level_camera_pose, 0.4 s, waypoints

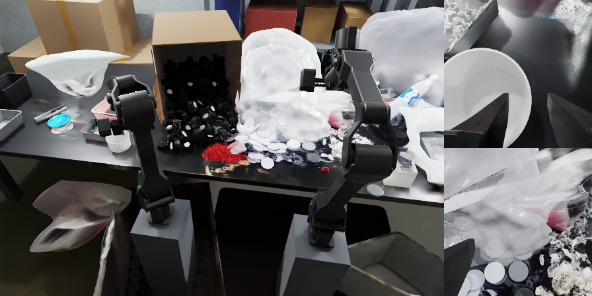R 327 443 798, 13 66 74, 99 -2 -15, 86. L -346 656 844, -23 88 43, 94 7 35, 29. Camera 714, 0 65 76, 100 0 0
R582611450513566574599498485086 L413664461477588543594507535029

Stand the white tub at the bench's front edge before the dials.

L413669462478588543594507534030
